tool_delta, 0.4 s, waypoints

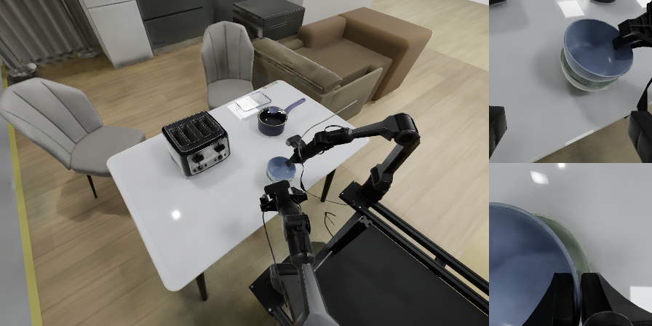R 216 800 614, -38 91 20, 78 20 59, 3. L 128 695 390, -4 61 79, 97 -18 18, 87. Camera 893, 0 79 61, 100 0 0

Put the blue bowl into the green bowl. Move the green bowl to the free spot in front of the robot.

R493506520499500500497 L500500500501499500501
